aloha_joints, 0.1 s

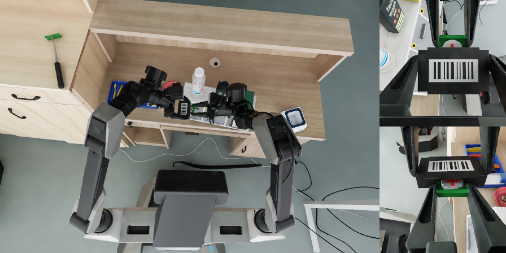R joints 21 125 -71 -26 62 -32, 396 -38 241, 7 97 -22, 100 -7 -1, 31. L joints -27 135 -119 40 -46 55, 398 -4 248, -6 -82 -56, -100 6 1, 76. Camera 54 -10 1018, 33 -1 -94, 0 -100 1
[-0.477, 2.360, -2.069, 0.691, -0.795, 0.960, 0.72, 0.366, 2.174, -1.233, -0.459, 1.075, -0.565, 0.29]

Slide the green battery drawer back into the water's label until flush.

[-0.478, 2.360, -2.060, 0.680, -0.798, 0.965, 0.33, 0.366, 2.173, -1.232, -0.460, 1.076, -0.565, 0.43]
